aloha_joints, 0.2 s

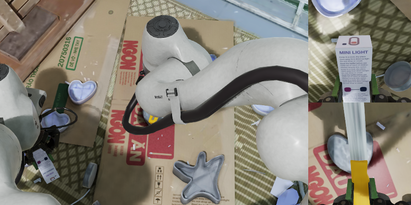R joints -22 17 46 -130 -19 141 65, 482 -3 109, 1 0 -100, -42 -91 -1, 22. L joints 11 -16 4 -161 -2 135 -12, 316 303 121, -15 -9 -99, 51 -86 0, 37. Camera -108 29 1202, 48 -1 -88, -3 -100 0
[0.186, -0.287, 0.072, -2.802, -0.035, 2.352, -0.211, 0.41, -0.382, 0.296, 0.811, -2.273, -0.339, 2.460, 1.141, 0.25]

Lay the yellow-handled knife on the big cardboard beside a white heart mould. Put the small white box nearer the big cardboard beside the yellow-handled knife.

[0.152, -0.247, 0.038, -2.739, -0.058, 2.330, -0.253, 0.40, -0.364, 0.429, 0.732, -2.090, -0.410, 2.375, 1.016, 0.00]
